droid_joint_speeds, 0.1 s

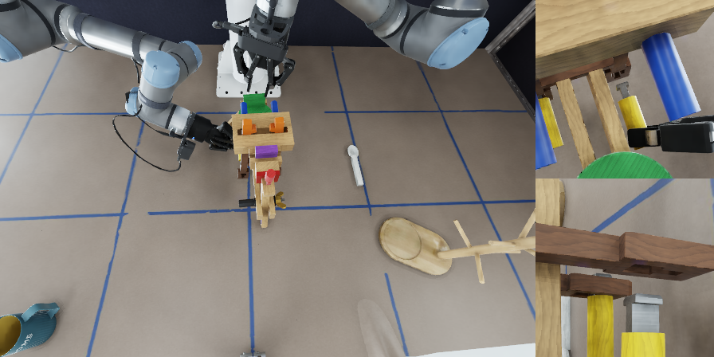R joints 25 -57 93 -200 -103 -81, 411 -28 85, 18 87 -46, -4 -46 -89, 22. L joints -29 -137 -116 -73 -106 -58, 371 27 285, 12 -17 -98, -27 -95 14, 42. Camera 807 5 703, -41 7 -91, 6 100 5

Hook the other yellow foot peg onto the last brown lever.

[0.02, 0.02, -0.05, 0.05, -0.02, 0.00, 1.00, 0.00, 0.00, 0.00, 0.00, 0.00, 0.00, 0.52]
